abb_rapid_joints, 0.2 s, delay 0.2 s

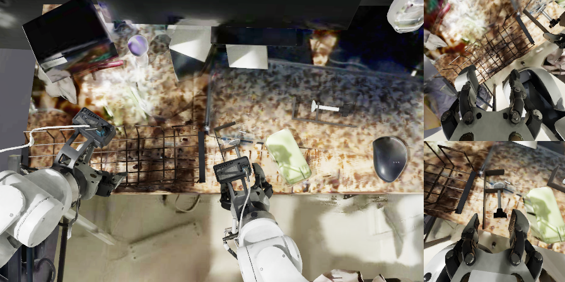R joints -84 -79 56 -90 -87 14 30, 447 -53 20, 78 23 -58, 35 -93 10, 67. L joints 69 -37 -53 -115 39 12 -53, 417 207 137, 50 -28 -82, -48 -88 0, 66. Camera 187 -12 1055, 30 2 -95, 7 -100 0
T_ROB_R: MoveAbsJ [-84.0,-78.7,56.1,-90.1,-87.0,14.3,29.6], vmax, fine, tool0;
T_ROB_R: g_MoveTo 66.9;
T_ROB_L: MoveAbsJ [68.7,-37.0,-53.2,-115.3,39.2,12.2,-53.0], vmax, fine, tool0;
T_ROB_L: g_MoveTo 65.7;

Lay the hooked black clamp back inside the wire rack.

T_ROB_R: MoveAbsJ [-84.3,-78.2,55.9,-92.5,-87.2,14.7,31.7], vmax, fine, tool0;
T_ROB_R: g_MoveTo 71.2;
T_ROB_L: g_MoveTo 66.1;
